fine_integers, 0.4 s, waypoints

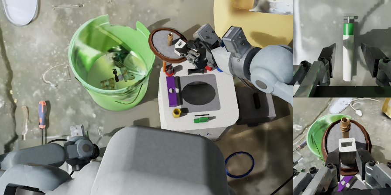R 452 -8 558, 39 66 -65, 86 -51 -1, 22. L 204 268 34, 13 6 -99, 39 -92 0, 38. Camera -5 9 1450, 32 5 -95, 16 -99 0
45172,-799,55828,-21942,-12413,-10133,2205,20378,26756,3434,-30409,-6155,-2089,3830

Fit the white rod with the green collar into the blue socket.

45174,-776,55850,-21940,-12421,-10129,0,20717,26875,1577,-30405,-6145,-2104,3788
